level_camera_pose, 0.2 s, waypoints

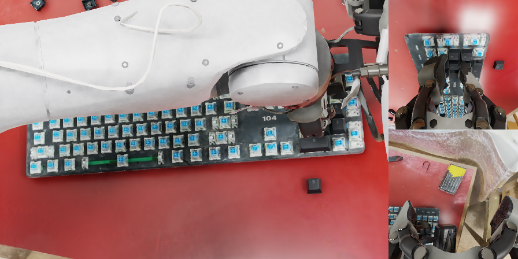R 71 654 345, -4 57 82, 100 -2 6, 121. L -27 806 261, 13 99 7, 2 7 -100, 18. Camera 848, -21 94 28, 98 22 0
R518663336496557582600498506121 L493702315513599507502507400018

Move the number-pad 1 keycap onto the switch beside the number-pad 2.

L493702315513599507502507400017
